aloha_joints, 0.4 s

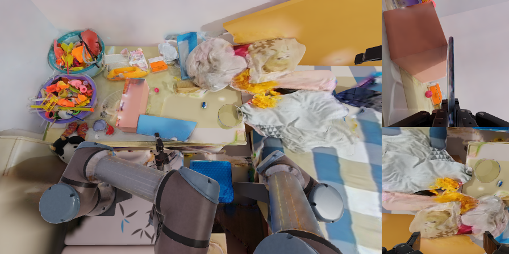R joints 46 -128 110 -95 -70 -42, 375 -470 626, 51 0 -86, -3 100 -3, 87. L joints -16 -22 129 -95 -31 -83, 314 204 82, 96 25 11, -3 -31 95, 10. Camera 73 16 942, 32 -1 -95, 0 -100 1
[-0.280, -0.384, 2.257, -1.652, -0.549, -1.454, 0.12, 0.798, -2.228, 1.924, -1.658, -1.214, -0.734, 1.00]

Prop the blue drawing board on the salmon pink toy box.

[-0.273, -0.384, 2.276, -1.658, -0.535, -1.455, 0.00, 0.798, -2.228, 1.924, -1.658, -1.214, -0.734, 1.00]
